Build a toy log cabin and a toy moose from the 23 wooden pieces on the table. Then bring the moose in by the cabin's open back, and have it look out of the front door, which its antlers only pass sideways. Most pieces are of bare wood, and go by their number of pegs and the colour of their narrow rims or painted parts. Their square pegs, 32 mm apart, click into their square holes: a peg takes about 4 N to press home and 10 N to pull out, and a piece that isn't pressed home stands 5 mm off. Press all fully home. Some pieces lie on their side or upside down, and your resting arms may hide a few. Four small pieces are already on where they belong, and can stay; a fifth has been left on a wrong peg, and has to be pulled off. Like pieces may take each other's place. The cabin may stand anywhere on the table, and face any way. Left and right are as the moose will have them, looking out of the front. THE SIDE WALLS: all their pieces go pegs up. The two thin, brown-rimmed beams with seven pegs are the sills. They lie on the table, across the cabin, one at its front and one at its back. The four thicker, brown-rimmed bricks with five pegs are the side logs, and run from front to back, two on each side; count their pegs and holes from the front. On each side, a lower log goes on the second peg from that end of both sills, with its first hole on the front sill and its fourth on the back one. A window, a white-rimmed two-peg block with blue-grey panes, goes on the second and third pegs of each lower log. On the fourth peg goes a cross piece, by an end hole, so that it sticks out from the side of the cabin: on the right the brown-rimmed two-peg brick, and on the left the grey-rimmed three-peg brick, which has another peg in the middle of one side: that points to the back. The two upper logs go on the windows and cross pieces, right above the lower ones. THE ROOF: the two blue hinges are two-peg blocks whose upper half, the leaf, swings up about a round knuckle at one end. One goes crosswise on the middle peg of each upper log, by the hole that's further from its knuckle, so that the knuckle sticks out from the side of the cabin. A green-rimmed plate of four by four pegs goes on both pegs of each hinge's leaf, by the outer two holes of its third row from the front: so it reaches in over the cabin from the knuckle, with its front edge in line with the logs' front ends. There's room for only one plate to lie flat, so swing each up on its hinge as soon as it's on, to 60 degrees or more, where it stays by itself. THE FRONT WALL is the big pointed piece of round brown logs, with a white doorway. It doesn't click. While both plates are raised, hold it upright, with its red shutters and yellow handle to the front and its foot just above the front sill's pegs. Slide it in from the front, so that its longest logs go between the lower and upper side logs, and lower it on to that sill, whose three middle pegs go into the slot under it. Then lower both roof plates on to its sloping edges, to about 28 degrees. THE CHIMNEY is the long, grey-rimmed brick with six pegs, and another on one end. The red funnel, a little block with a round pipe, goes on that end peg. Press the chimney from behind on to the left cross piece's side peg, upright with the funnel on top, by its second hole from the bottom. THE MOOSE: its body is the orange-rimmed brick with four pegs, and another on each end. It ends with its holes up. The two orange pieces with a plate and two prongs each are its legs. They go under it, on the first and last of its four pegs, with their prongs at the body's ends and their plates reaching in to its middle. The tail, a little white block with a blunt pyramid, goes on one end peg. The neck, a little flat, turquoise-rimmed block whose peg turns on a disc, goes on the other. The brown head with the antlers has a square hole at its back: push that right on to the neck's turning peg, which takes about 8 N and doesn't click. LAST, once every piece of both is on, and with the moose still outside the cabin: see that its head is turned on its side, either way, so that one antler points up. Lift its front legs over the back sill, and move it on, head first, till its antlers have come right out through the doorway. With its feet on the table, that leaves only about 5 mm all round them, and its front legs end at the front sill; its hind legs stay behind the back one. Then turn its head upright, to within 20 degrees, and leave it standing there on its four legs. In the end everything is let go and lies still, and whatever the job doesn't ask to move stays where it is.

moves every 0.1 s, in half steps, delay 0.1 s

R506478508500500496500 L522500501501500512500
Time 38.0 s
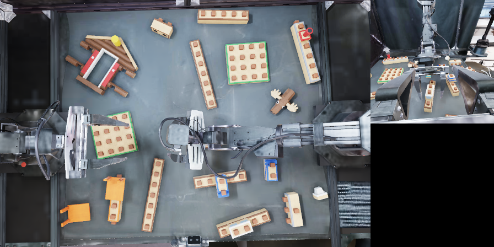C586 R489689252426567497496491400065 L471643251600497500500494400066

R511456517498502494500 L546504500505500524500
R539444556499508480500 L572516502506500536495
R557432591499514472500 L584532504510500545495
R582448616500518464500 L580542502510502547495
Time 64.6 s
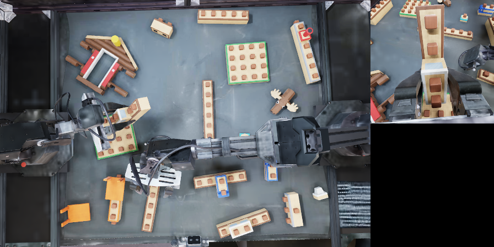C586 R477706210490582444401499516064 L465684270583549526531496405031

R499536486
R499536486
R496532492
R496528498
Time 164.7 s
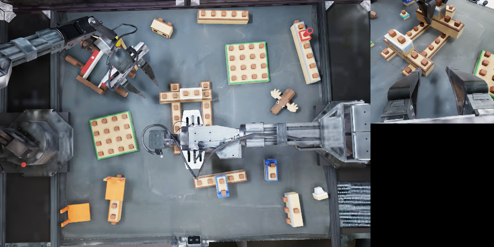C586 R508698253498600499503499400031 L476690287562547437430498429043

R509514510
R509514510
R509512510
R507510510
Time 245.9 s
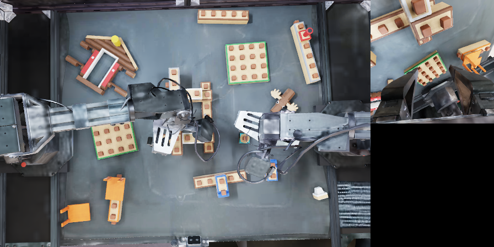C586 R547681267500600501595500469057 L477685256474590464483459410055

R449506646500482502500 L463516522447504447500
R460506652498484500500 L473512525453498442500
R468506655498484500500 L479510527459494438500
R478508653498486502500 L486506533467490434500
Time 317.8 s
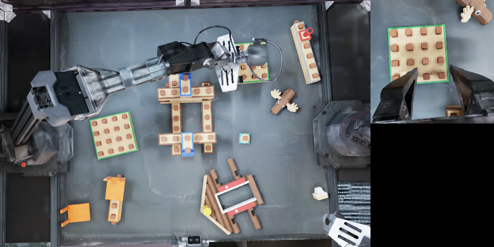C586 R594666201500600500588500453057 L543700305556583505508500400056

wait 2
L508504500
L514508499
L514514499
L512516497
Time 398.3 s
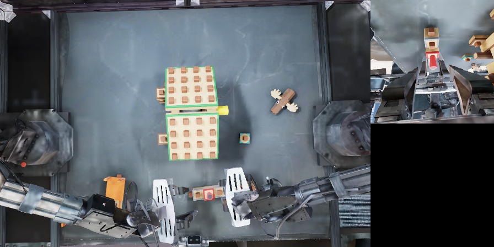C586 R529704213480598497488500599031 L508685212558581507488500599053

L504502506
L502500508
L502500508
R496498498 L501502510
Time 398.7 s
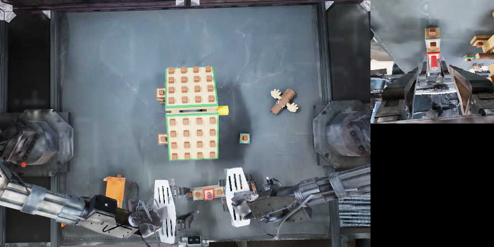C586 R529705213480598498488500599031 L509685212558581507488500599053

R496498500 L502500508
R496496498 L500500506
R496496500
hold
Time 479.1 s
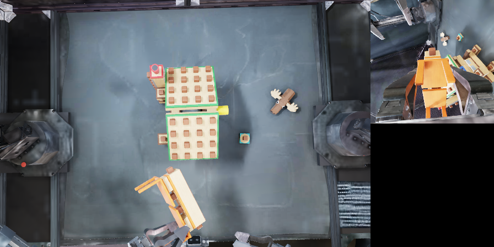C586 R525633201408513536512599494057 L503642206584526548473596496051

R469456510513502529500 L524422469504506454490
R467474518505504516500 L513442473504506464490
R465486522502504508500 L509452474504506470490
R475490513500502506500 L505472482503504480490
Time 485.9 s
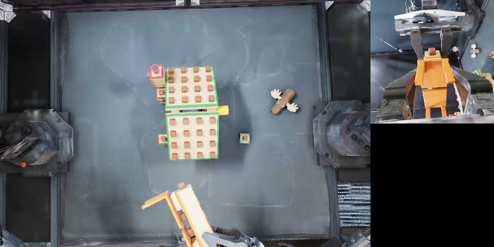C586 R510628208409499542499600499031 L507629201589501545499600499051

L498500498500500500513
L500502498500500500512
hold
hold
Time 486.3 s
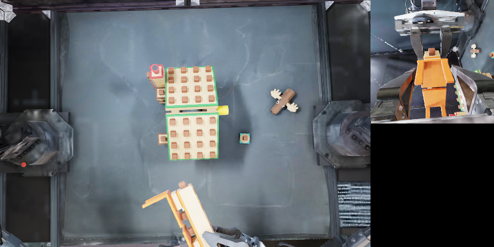C586 R510628209410499543499600499031 L507629201589501545499600499063

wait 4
L481500489
L461500480
L456530466480508501500
L460562464460514504500
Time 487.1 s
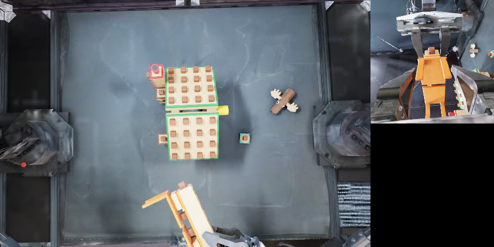C586 R510628209409499542499600499031 L503631197590502544500600495063

R504508500508498492490 L471584479442510505495
R510514504515498487490 L481606487435506511494
R518524505525494475490 L484616493433500513492
R526536503530490467490 L488612505431494513495
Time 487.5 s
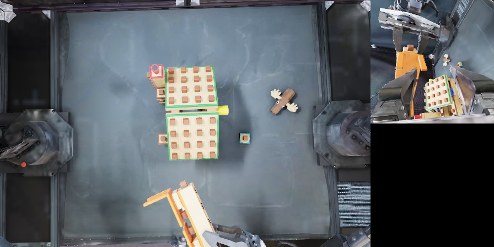C586 R511630209409502541506599509031 L499646193591521536497590456058

R536548502538484460490 L490608509433488513494
R542560500544480454490 L491606516433484513500
R548566498548478452490 L491604520435478513500
R550568501549476450490 L491604520437476513500
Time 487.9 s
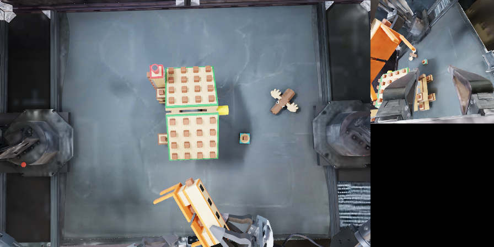C586 R517638210407516535529589536031 L497663192587540529498561421052

R554570499548472452490 L489604519439472513500
R556572501546468452490 L489606517439472515500
R558574501546464454490 L489604521441468515500
R560572499546462454490 L489602521445466517500
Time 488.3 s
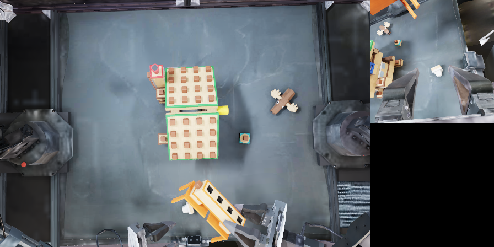C586 R526649211409532525540563566031 L495679192579557523511525404052

R564572499546460458490 L493594524455468516500
R566572497546456460490 L497588526461470514500
R568572499544454462490 L502576530477478513500
R568568499542452464490 L508566532487484511500
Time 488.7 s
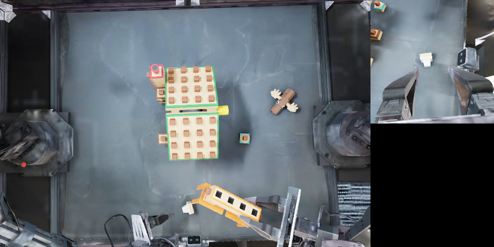C586 R537659212413547513530532590031 L495692194571568520528500404052

R562560497536458470490 L513552529498492508500
R556554497531462474490 L515538525502496506500
R546548496525468479490 L511522519
R540542498521470483490 L507510514
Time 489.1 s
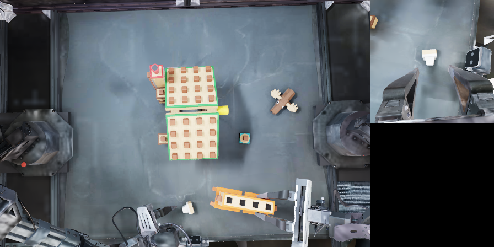C586 R546666212418557503511511599031 L497699197568570521531499405052

R536536496519474485490 L503504510
R534536496519474487490 L503502510
R524532495513482489490 L504502508
R514524497508492492490 L501504512
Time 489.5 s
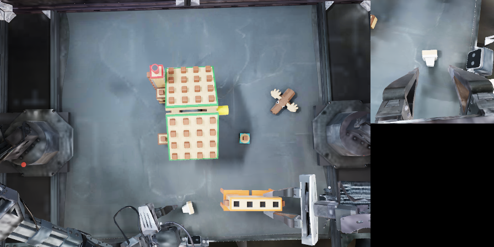C586 R551669212421561496498503600031 L497699197568571522531499405052

R508520496506496494490 L501502510
R506520498506498494490 L500502506
R506520496504498494490 L500502504
R506520498506498494490
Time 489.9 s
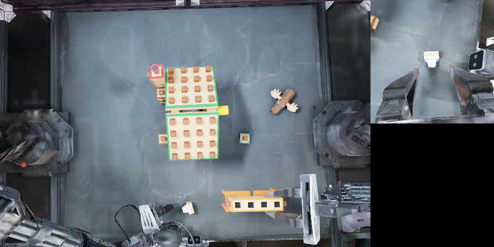C586 R551669212422562496497503600031 L498699198567571522532499405052

R506518496504498496490
R504512496
R502506500
hold
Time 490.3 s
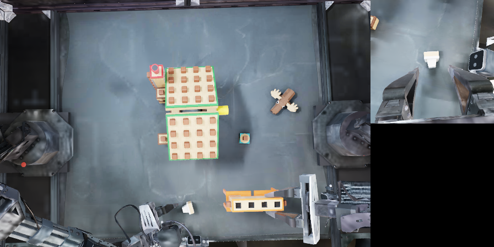C586 R552671212423563497496501600031 L498699198567571522531500405052

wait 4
L510512506
L519524511
L519518513
L522514507
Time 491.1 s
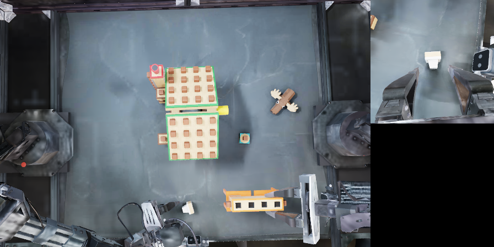C586 R552671212423563497496501600031 L499703200566571523531501405052

L522512503
L520510499
L520506499
L520506499
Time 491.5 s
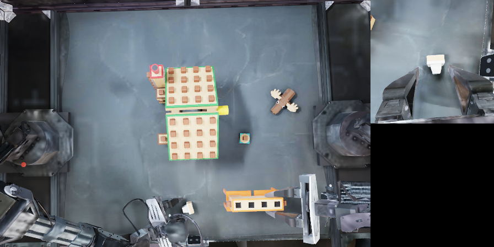C586 R552671212423563497496501600031 L502706201566571523531502405052

L520504499
L518504499
L516502499
L512498495
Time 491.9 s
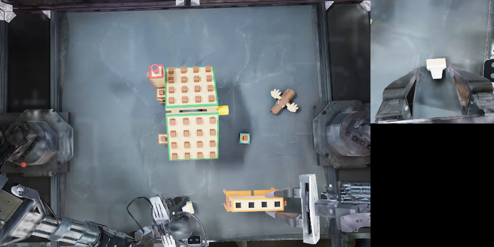C586 R552671212423563497496501600031 L504708202566571523531502405052

L508496490
L506494490
L506494492
L506492492
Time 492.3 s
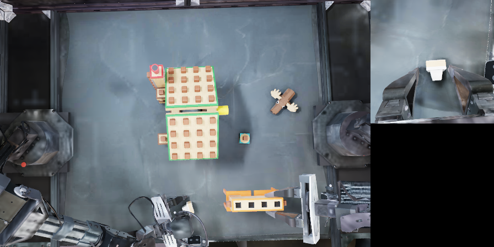C586 R552671212423563497496501600031 L504709202566571523531502405052

L506492492
L504492492
L504492492
L504492494
L502494494
L500496496
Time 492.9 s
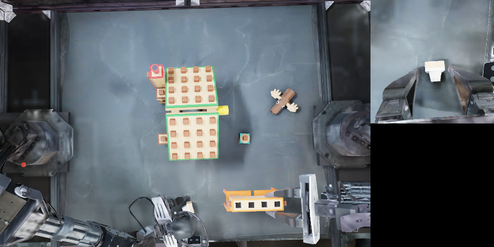C586 R552671212423563497496501600031 L505708201567571522531500405052

hold
hold
hold
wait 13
L500500500500502500460
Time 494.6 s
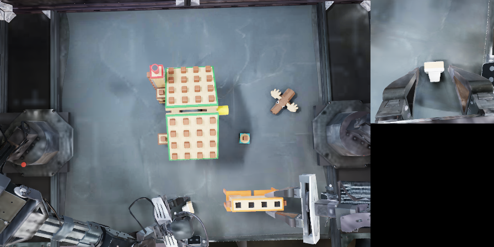C586 R552671212423563497496501600031 L505708201567571522532500405052

L500500500500502500460
L500500502500500500461
L500502502500500500470
L500502500500500500470
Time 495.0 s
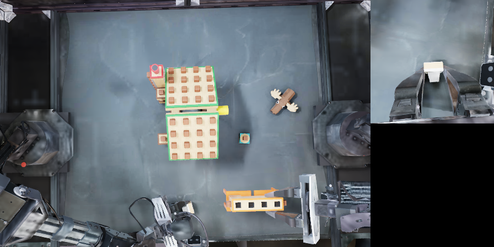C586 R552671212423563497496501600031 L505708201567571522531500405031

L500502500500500500470
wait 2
L498482502
L498460502
L504424502498504498490
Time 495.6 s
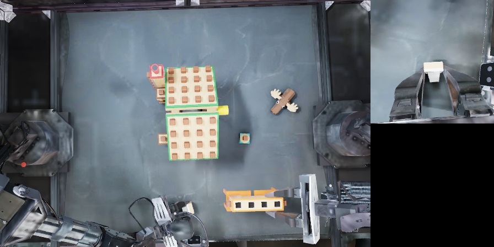C586 R552671212423563497496501600031 L505705201567571522531500405031

L508402506496504496490
L513388515494516502490
L517386527494526506490
L528390539496530506490
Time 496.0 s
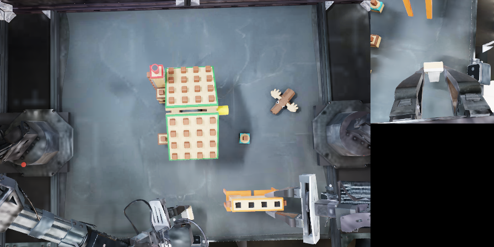C586 R552671212423563497496501600031 L505688202568572514520500402031

L536398544498530502490
L550418541498522498490
L562434535498512496490
L563458523498504496490
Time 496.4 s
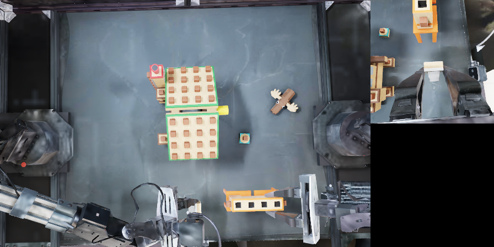C586 R552671212423563497496501600031 L512674209568573504504502400030

L560476511
L550498505
L544502502
L530504502
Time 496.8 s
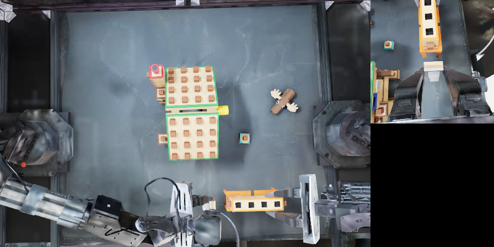C586 R552671212423563497496501600031 L519671211569572503504501400030

L522504503
L514502501
L514502503
L512502503
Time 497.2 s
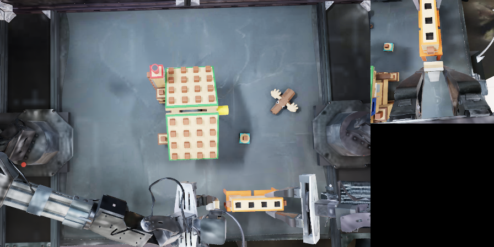C586 R552671212423563497496501600031 L520671211569572503504501400030

L512502503
L510502503
L506500500
hold
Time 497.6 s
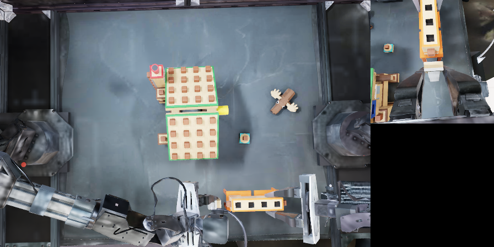C586 R552671212423563497496501600031 L522671211569572503504501400030

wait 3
L504502500
L508502504
L510498504
L508500502
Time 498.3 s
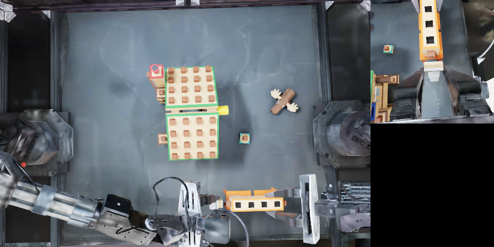C586 R552671212423563497496501600031 L523671211569572503504501400030

L508500500
L508500500
L504500502
hold
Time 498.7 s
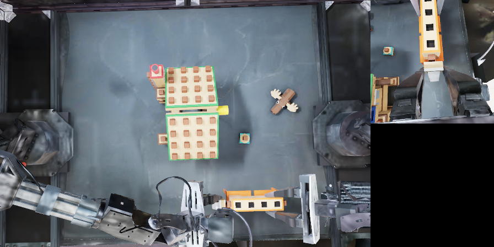C586 R552671212423563497496501600031 L524671211570572503504501400030

hold
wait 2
L502500504
L504498504
L506500504
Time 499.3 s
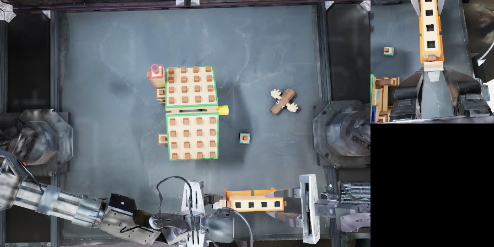C586 R552671212423563497496501600031 L525671212569572503504501400030

L508500502
L510502501
L510500501
L506500500
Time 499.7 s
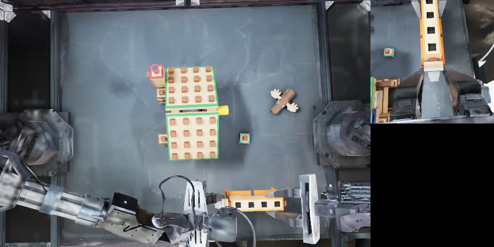C586 R552671212423563497496501600031 L526671212569572503504501400030

hold
hold
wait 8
R496498502 L508496502
R492496504 L514494505498498498490
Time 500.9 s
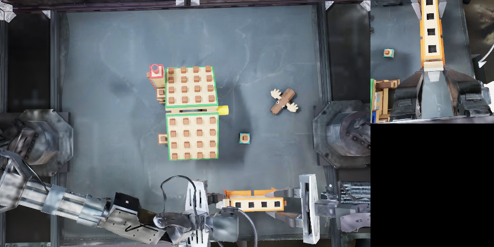C586 R552671212423563497496501600031 L527671212569572503504501400030

R490496503502502502490 L520494509
R486494505 L523490513500498496490
R486492507 L519490513
R488490505 L515488513
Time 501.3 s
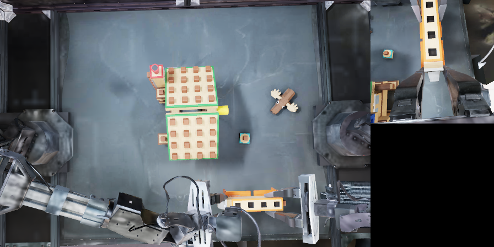C586 R552671211423564496495500600031 L528672211569573503504500400031

R486490505 L515488513500498494490
R488490505 L515488513500500494490
R488492507 L515488513
R490492503 L509490510
R494494504 L506492508500500496490
R496494502500502502490 L502492506
R498496502 L498494504500498498490
R500498500500500500490 L494498504
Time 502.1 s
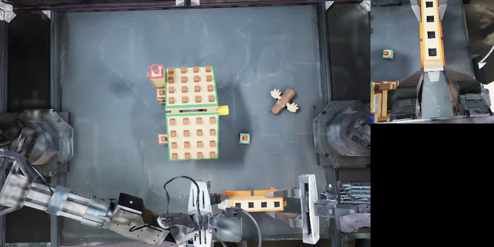C586 R552671211423564497496500600031 L528672211569572503504501400031

L494496502
L496496504
L494496502
L496494502
